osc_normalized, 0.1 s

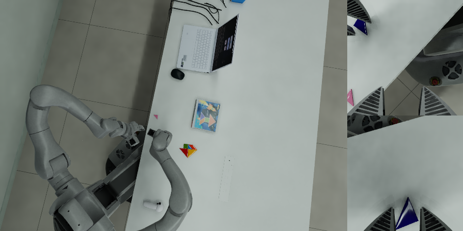R 437 30 24, 0 0 -100, 92 39 0, 35. L 349 169 84, 17 -13 -98, -97 16 -19, 52. Camera 456 -37 1477, 9 10 -99, 76 -65 0

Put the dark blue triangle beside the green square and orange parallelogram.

[0.005, -0.002, -0.012, 0.000, 0.000, 0.000, 0.40, 0.000, 0.000, 0.000, 0.000, 0.000, 0.000, 0.10]
